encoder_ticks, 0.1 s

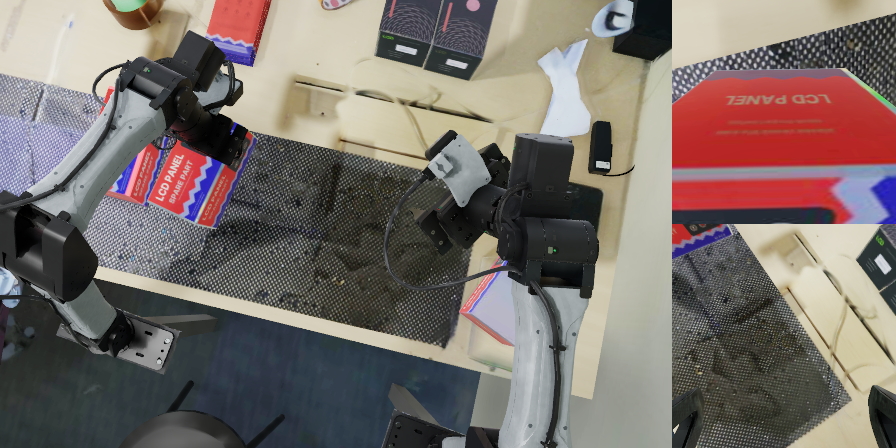R joints 16 104 116 -76 -25 -43, 374 -130 288, 27 52 -81, 90 -43 2, 97. L joints -8 111 93 -70 5 -1, 371 246 113, 3 -10 -99, -11 -99 9, 92. Camera 171 -45 1035, 14 5 -99, 33 -94 0
2227,3229,3372,1179,1760,1556,97,1961,3308,3108,1252,2106,2034,92

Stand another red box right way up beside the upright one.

2227,3229,3372,1179,1760,1556,98,1986,3345,3164,1207,2046,1962,78
